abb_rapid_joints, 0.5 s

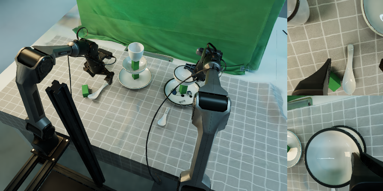R joints 9 117 -98 3 50 10, 478 -192 133, 33 16 -93, -2 -98 -18, 10. L joints -8 102 -67 0 50 1, 362 243 72, 16 -4 -99, -16 -99 1, 99. Camera -255 -230 875, 58 23 -78, 38 -92 0
T_ROB_R: MoveAbsJ [8.8,116.6,-98.2,3.5,50.3,10.3], vmax, fine, tool0;
T_ROB_R: g_MoveTo 10.0;
T_ROB_L: MoveAbsJ [-8.2,101.6,-67.5,0.4,49.8,1.4], vmax, fine, tool0;
T_ROB_L: g_MoveTo 98.8;

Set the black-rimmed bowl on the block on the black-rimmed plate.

T_ROB_R: MoveAbsJ [9.1,116.3,-94.6,2.6,46.3,10.3], vmax, fine, tool0;
T_ROB_R: g_MoveTo 0.0;
